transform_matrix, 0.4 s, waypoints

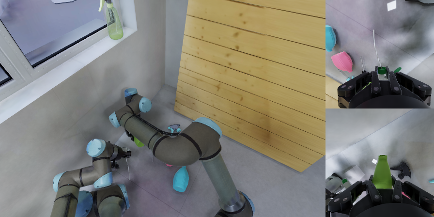R 441 184 109, -39 -12 -91, 71 -68 -21, 60. L 296 210 130, 36 -15 -92, -14 97 -21, 28. Camera -114 -92 1083, 64 12 -76, 18 -98 0
right matrix: 0.592 0.707 -0.387 0.441 0.726 -0.677 -0.124 0.184 -0.350 -0.208 -0.914 0.109; gripper: 0.060
left matrix: -0.924 -0.137 0.356 0.296 -0.200 0.968 -0.149 0.210 -0.325 -0.209 -0.922 0.130; gripper: 0.028

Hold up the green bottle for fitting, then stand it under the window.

right matrix: 0.319 0.928 -0.190 0.488 0.826 -0.371 -0.424 0.078 -0.464 -0.022 -0.885 0.114; gripper: 0.021
left matrix: -0.925 -0.136 0.356 0.296 -0.200 0.968 -0.151 0.210 -0.324 -0.210 -0.922 0.130; gripper: 0.000
